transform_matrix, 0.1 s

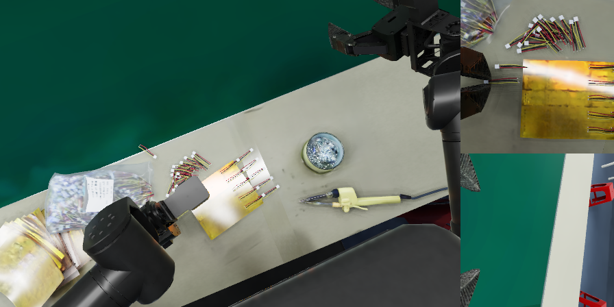R 475 -328 218, 76 23 -61, 27 -96 -1, 95. L 236 138 25, 3 -11 -99, -97 -25 0, 6. Camera 176 22 995, 16 -6 -99, -38 -93 0
right matrix: 0.587 0.275 0.761 0.475 0.156 -0.961 0.227 -0.328 0.794 -0.014 -0.607 0.218; gripper: 0.095
left matrix: 0.245 -0.969 0.027 0.236 -0.963 -0.246 -0.105 0.138 0.109 -0.001 -0.994 0.025; gripper: 0.006

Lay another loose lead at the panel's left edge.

left matrix: 0.211 -0.977 0.023 0.239 -0.971 -0.213 -0.107 0.131 0.109 0.000 -0.994 0.023; gripper: 0.000
